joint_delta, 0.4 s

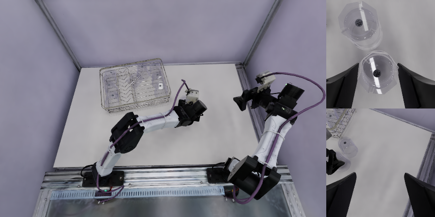R joints -37 64 62 -38 -57 -35, 298 -365 280, 85 41 -34, 44 -90 0, 90. L joints -62 128 100 -24 -35 -36, 324 -140 83, 74 -19 -64, -24 -97 1, 68. Camera -156 -6 947, 51 1 -86, -3 -100 -2

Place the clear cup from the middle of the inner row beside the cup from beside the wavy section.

L500501499500505503460
